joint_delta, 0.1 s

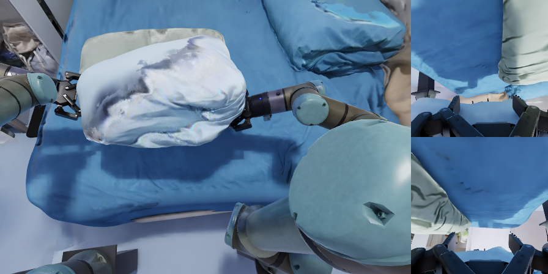R joints 60 -87 126 -96 -35 -132, 454 -160 170, 13 87 -48, -99 11 -6, 86. L joints 95 -73 108 -111 -151 117, 511 248 204, -4 -88 -48, 98 -13 16, 87. Camera 84 -18 759, 43 -12 -89, -12 -99 7

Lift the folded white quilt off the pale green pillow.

R495475526502499497499 L507487511523503525499
